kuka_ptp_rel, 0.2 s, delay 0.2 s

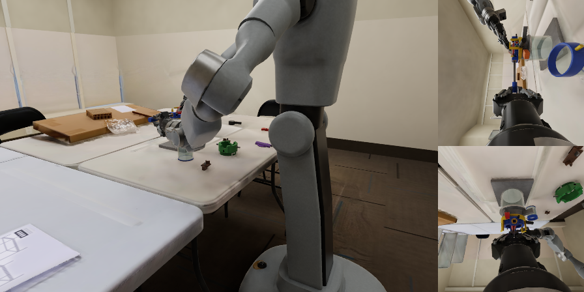R joints 28 56 -104 80 -99 -19 38, 520 2 171, 5 88 -48, -100 6 1, 4. L joints 65 -33 20 -101 38 17 -31, 522 169 152, 91 -42 0, 0 -2 -100, 18. Camera -246 975 371, 49 -82 -29, -86 -51 0

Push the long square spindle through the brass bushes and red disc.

R: GRIP(2.6)
L: PTP_REL {A1 -0.10, A2 -0.25, A3 0.11, A4 -0.07, A5 0.18, A6 0.22, A7 0.19}
L: GRIP(0.0)
